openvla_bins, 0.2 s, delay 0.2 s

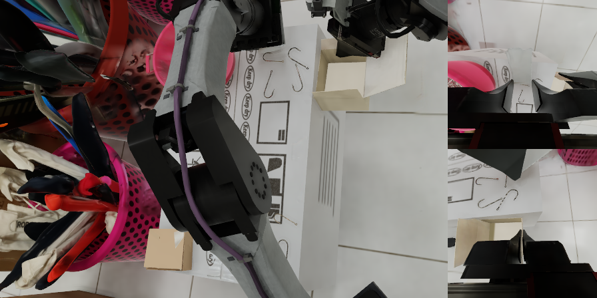R 208 -176 773, -52 13 84, 19 -94 27, 2. L 77 -194 775, 40 -21 89, 91 -3 -41, 42. Camera 697, -46 -21 -86

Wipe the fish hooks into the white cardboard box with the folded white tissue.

128 128 128 128 128 128 1 127 128 129 128 127 127 0
